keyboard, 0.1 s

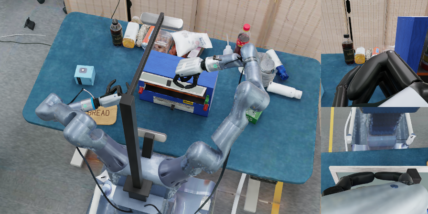R 95 1422 888, -15 87 -46, -96 -1 29, 0, tips 1 97 105, -13 105 139, -20 78 90, -37 80 83, -54 81 72. L -182 1607 1035, 29 9 95, 96 0 -30, 48, tips 1 90 129, 19 129 152, 19 79 82, 36 83 73, 54 83 67. Camera 1787, 0 87 49, 100 0 0

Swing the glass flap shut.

R> f3 s3 x1 L> z7
